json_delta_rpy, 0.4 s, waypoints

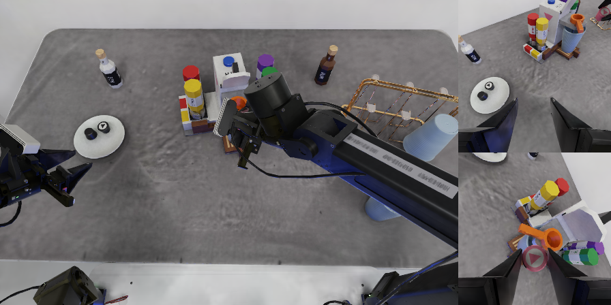R 343 -15 204, 58 40 -71, 81 -36 46, 31. L 236 295 225, 66 -44 -61, -56 -83 0, 43. Camera -1 -3 726, 46 2 -89, 2 -100 -1

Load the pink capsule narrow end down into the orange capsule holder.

{"right": {"position": {"x": 34.1, "y": -5.4, "z": -4.0}, "rotation": {"roll": 13.7, "pitch": 19.6, "yaw": -35.8}, "grip": 0.00}, "left": {"position": {"x": -1.4, "y": -1.9, "z": 1.0}, "rotation": {"roll": -0.3, "pitch": 0.2, "yaw": -0.1}}}
